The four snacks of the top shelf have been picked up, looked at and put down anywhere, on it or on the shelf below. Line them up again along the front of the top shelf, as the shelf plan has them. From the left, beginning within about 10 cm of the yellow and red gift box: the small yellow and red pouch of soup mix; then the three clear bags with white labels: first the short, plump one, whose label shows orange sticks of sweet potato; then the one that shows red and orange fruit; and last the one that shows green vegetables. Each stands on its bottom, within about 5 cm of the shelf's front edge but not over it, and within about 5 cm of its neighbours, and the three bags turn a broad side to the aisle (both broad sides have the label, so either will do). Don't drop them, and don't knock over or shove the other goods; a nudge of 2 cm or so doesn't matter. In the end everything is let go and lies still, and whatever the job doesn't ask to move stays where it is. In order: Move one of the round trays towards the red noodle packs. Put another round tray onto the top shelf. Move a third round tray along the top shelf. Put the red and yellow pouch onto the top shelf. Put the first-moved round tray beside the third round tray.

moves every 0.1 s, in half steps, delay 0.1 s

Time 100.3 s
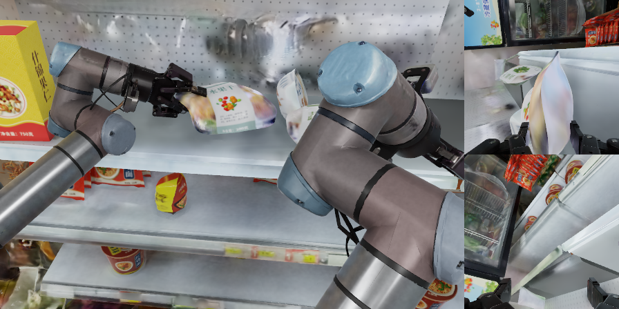C537 R586597382567564538451500587088 L482613457591539515460591512051

L503506497532516507490
L503510497543522508490
L506512499554528512490
L508516498562532512490
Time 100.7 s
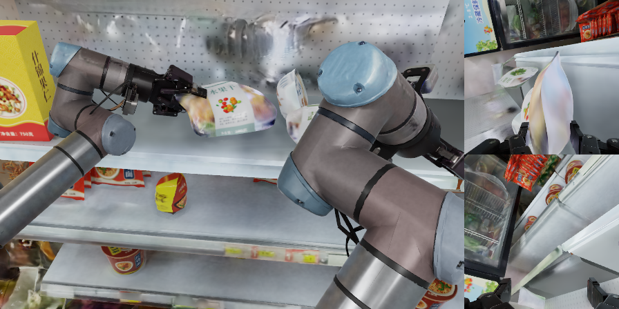C537 R586597382567564538451500587088 L482613456591539514459587528051

L508518500569536514490
L508516498573538513490
L508518498576540515490
L508516498575540513490
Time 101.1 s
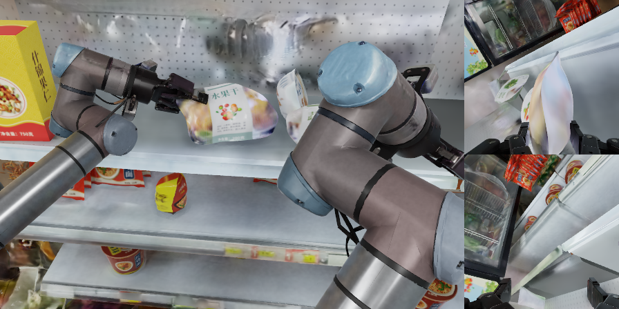C537 R586597382567564538451500587088 L483615456591540512461572558051

L508516498571538512490
L508514498566536511490
L506512499558532509490
L504510499549526509490
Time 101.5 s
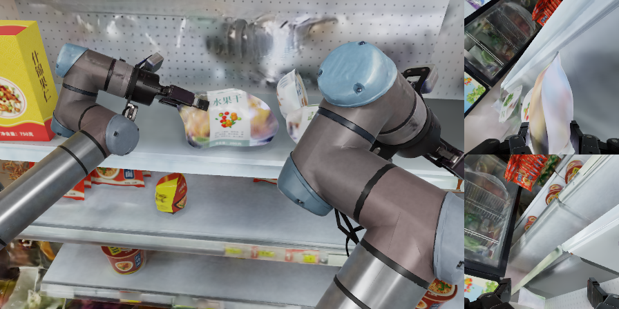C537 R586597382567564538451500587088 L484616456591541510469549581051

L504508499536520506490
L502506500524512505490
L502504500513506503490
L502502500506504501490
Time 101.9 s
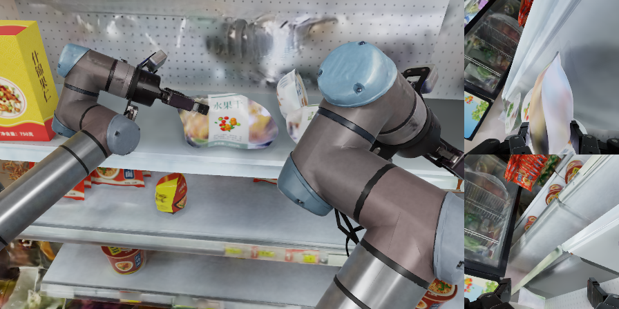C537 R586597382567564538451500587088 L484617456590542509474536590051

hold
hold
hold
hold
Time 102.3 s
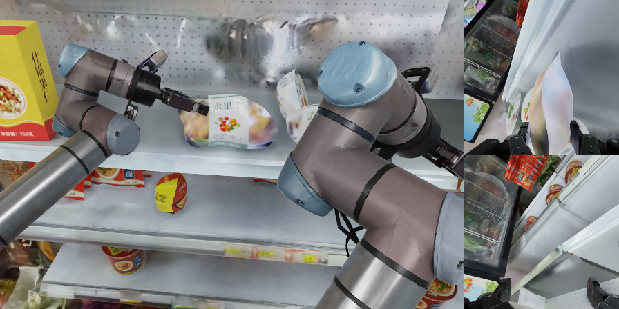C537 R586597382567564538451500587088 L484617456590542509475535590051

hold
hold
L500502500498500500537
L500502500498500500537
L498502500498498500537
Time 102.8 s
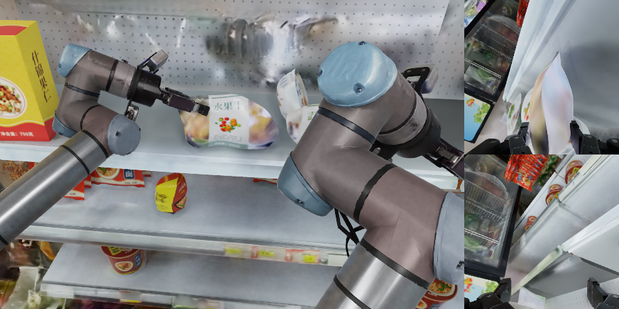C537 R586597382567564538451500587088 L484617456591541509475535590051

L498502500498498500537
L498500500500498500534
L498500500500500500518
hold
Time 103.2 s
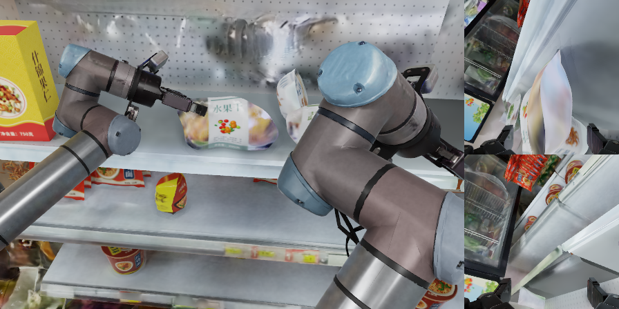C537 R586597382567564538451500587088 L484618456590542509475536590087

hold
hold
hold
hold
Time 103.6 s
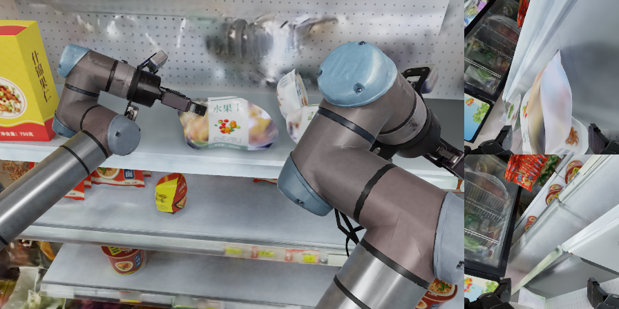C537 R586597382567564538451500587088 L484618456590542509475535590087

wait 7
L495502497502498500500
L482506486506498499500
L460512469514496497500
L432520447523494494500
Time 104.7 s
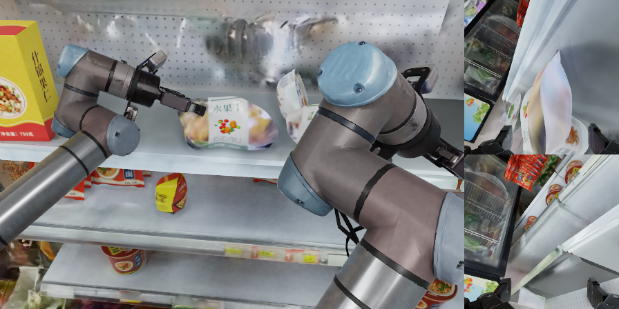C537 R586597382567564538451500587088 L483618455591541510475534591087

L404532424534492494500
L381546407539490493500
L363562391545488491500
L352580381549486488500
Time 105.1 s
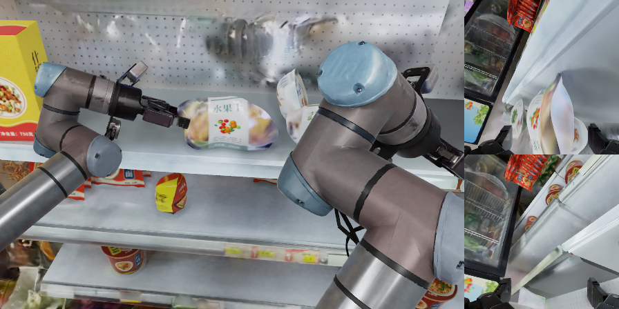C537 R586597382567564538451500587088 L471622446591537518472522594087

L347598376552484487500
L347612378552482487500
L355622385551482488500
L366624395547482489500
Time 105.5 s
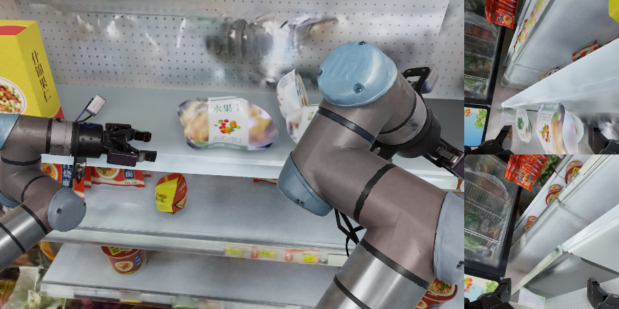C537 R586597382567564538451500587088 L453633431591527531467503594087

L383620409541484490500
L404604426534486494500
L430580447526490496500
L455554466518494498500
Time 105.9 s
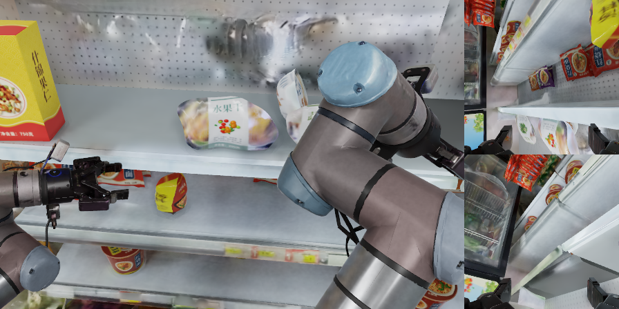C537 R586597382567564538451500587088 L439647421590517541461490591087

L474532479510496498500
L487518489
L492508494
L497504497
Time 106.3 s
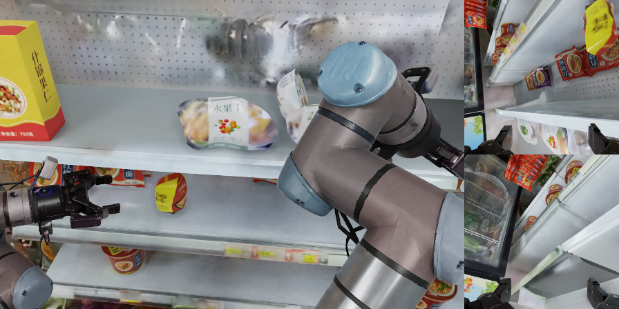C537 R586597382567564538451500587088 L436650419589515543459486590087

hold
hold
hold
hold
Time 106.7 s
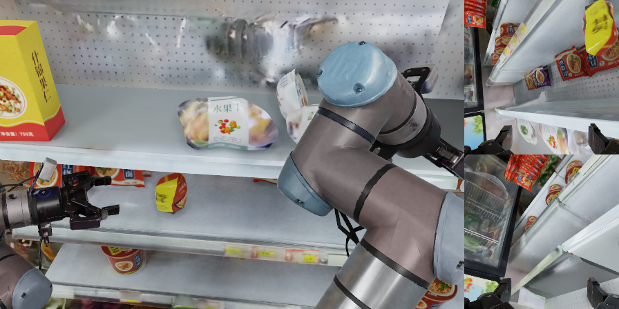C537 R586597382567564538451500587088 L436651418589515543459486590087

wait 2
L504516516499498502500
L513556552495494503500
L517614597489488507500
L512674635481482509500
L500714646478478511500
L495678614481482509500
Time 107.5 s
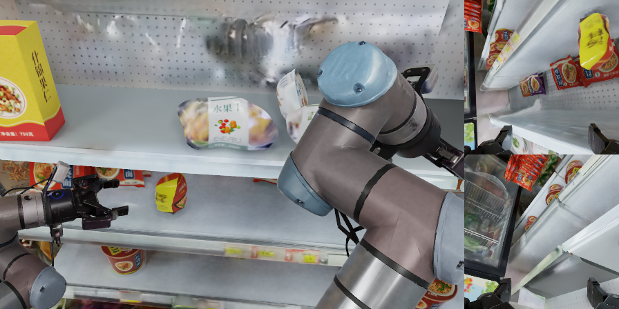C537 R586597382567564538451500587088 L438665431586519547455489588087

L482674597483482508500
L480638569487486505500
L484598545491490504500
L488562526494494501500
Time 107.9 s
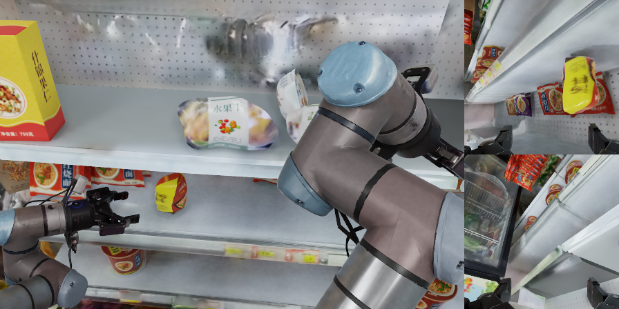C537 R586597382567564538451500587088 L436685442582525551449494586087

L493534514
L496518507
L499508502
L499504502
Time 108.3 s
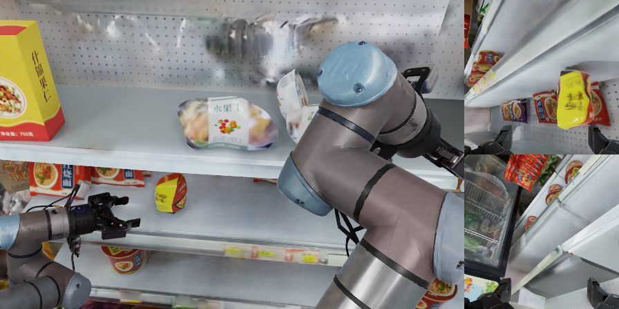C537 R586597382567564538451500587088 L436689443581526552448495585087

hold
hold
hold
hold
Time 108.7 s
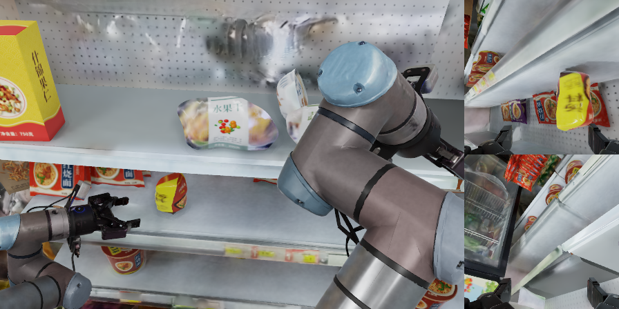C537 R586597382567564538451500587088 L435689444581526552448495585087

hold
L507500513
L528502547499500502500
L558508595497498503500
L587522639495498505500
L609540669495498505500
L614556672495500505500
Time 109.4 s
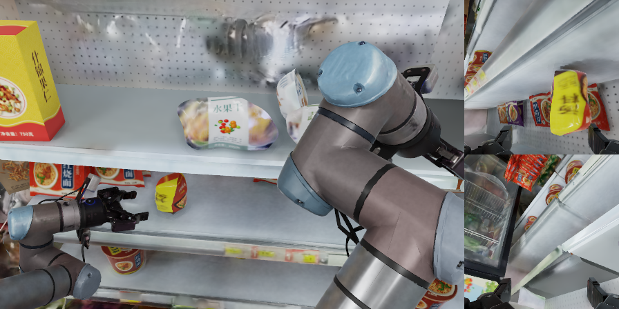C537 R586597382567564538451500587088 L443690456581528552447495585087

L597556645
L570544601
L541530560
L522516532
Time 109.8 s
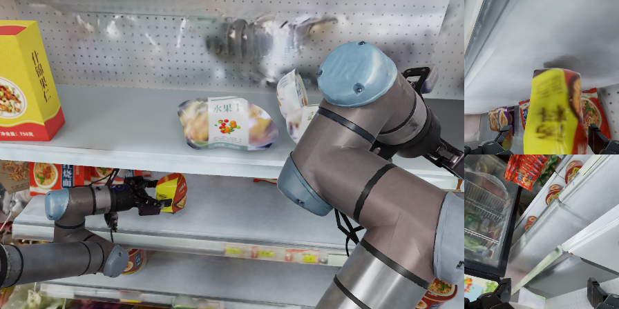C537 R586597382567564538451500587088 L453697472580530551447496585087

L512508516
L506502507
L505500503
hold
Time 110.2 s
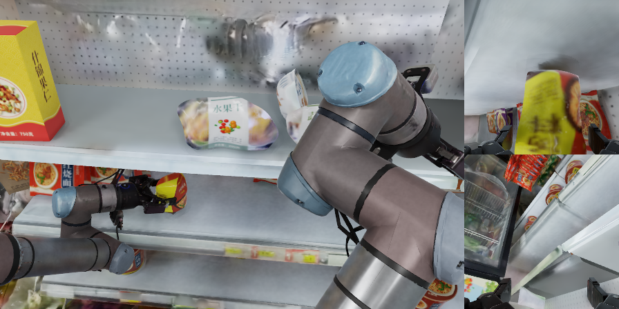C537 R586597382567564538451500587088 L455698474580531551447496585087

hold
hold
hold
hold
L498500499500500500460
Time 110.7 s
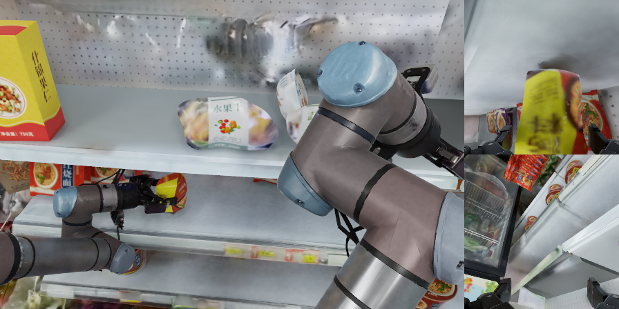C537 R586597382567564538451500587088 L455698474580531551447496585087

L498500499500500500460
L498500499500500500460
hold
L498500500500500500460
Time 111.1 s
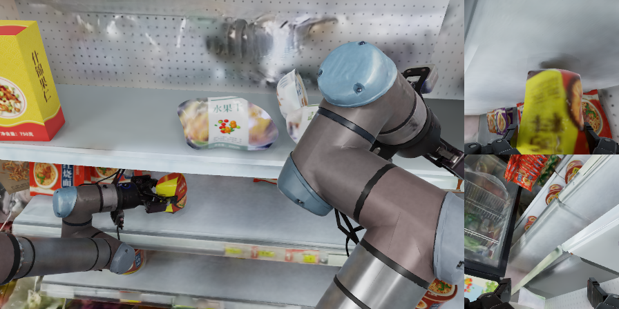C537 R586597382567564538451500587088 L455697474580530551447496585072

L498502500500500500460
L500502500500500500460
L500502500500500500460
hold
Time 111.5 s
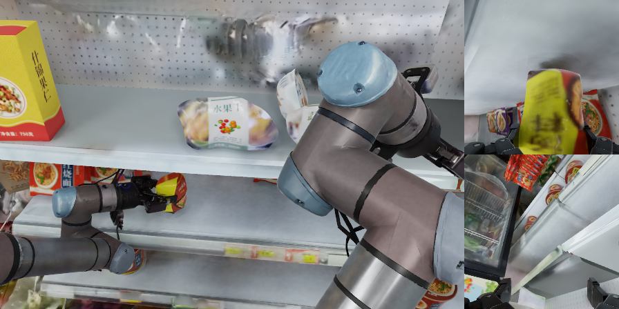C537 R586597382567564538451500587088 L455697474580530551447496585071

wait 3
L500488500
L500476500
L500464500
L500452500
L500458500
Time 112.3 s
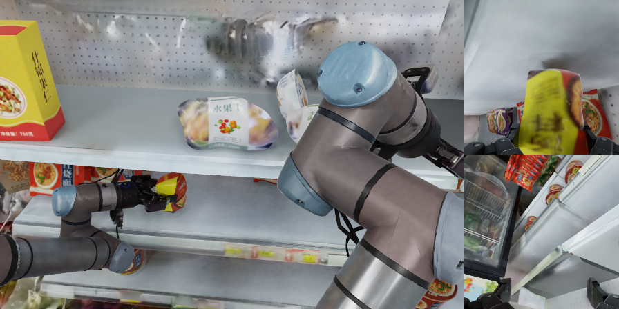C537 R586597382567564538451500587088 L455695474580531551447496585071

L500468500
L500480500
L500486500
L500490500
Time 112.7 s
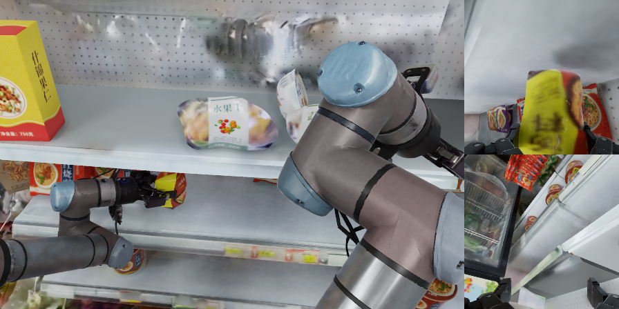C537 R586597382567564538451500587088 L455692474580531551447496585071

L500494500
hold
hold
hold
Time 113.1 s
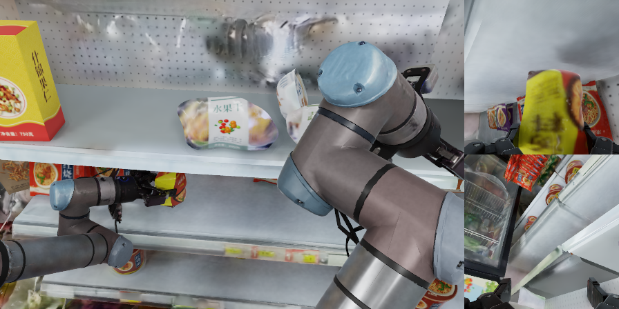C537 R586597382567564538451500587088 L455691474580530551447496585071

hold
hold
L500504500
L500506500
L500504500
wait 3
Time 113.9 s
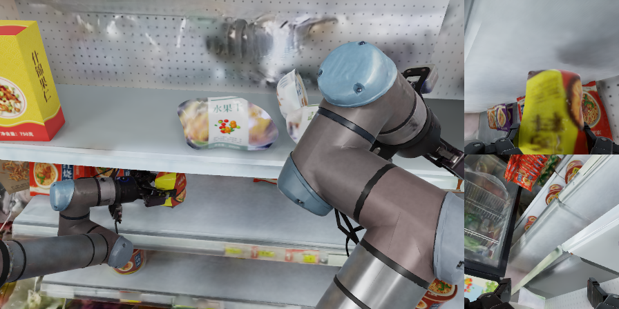C537 R586597382567564538451500587088 L455692474580530551447496585071

hold
L510498489498502500490
L535494457496506499490
L571486409491514496490
L604480351484524494490
L628478296479532491490
L635480251475540490490
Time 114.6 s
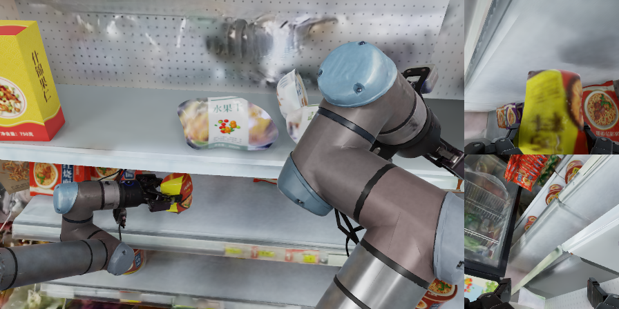C537 R586597382567564538451500587088 L464690461584531544453501588071

L603484296479532491490
L591490281475536492490
L573496273473538492490
L561502259472540494490
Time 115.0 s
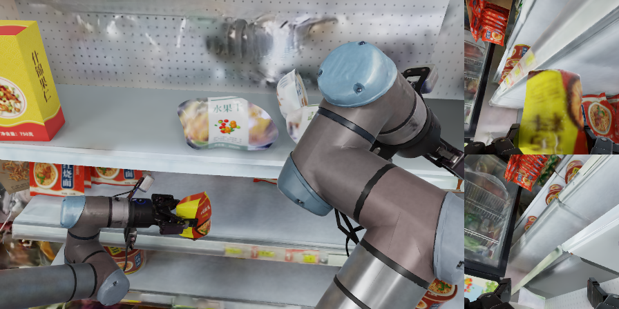C537 R586597382567564538451500587088 L477688434591532528468511594071

L546508265472540494490
L528512294476534495490
L516512344481526498490
L506508398487518499490
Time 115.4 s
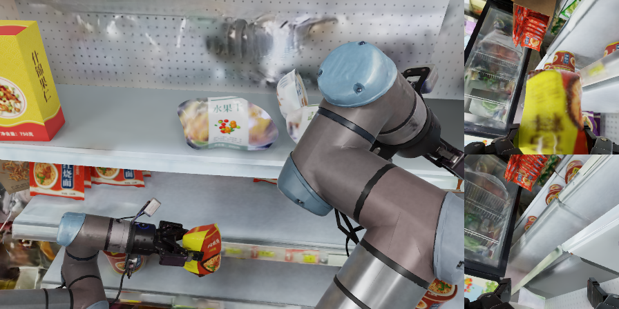C537 R586597382567564538451500587088 L483689407594532509483522596071

L502504442494510499490
L501502469496506499490
L501500485
L501500494
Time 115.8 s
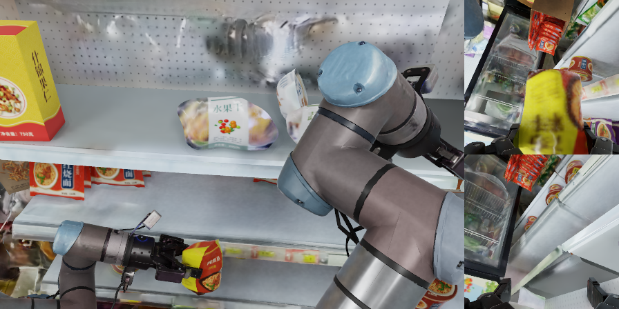C537 R586597382567564538451500587088 L483690400595532504487525596071

hold
hold
hold
hold
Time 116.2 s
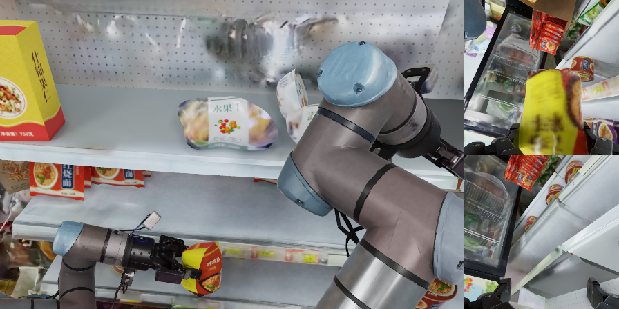C537 R586597382567564538451500587088 L483690400595531504488526596071

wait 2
L503496503
L509484510500496502490
L521464520501492504490
L533440533503486505490
L543412543504480507490
L548384552504476509490
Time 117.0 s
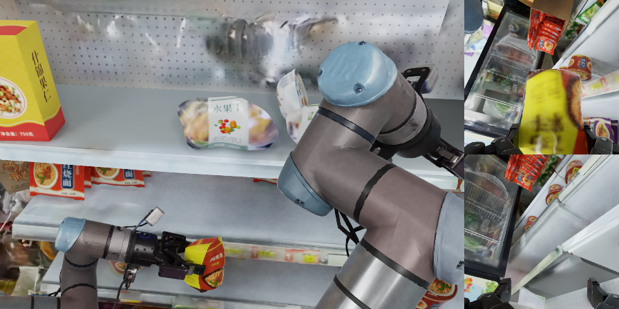C537 R586597382567564538451500587088 L486686403594533508483525595071

L547356559506470509490
L539330560507468511490
L525308562509464510490
L504288561509462512490
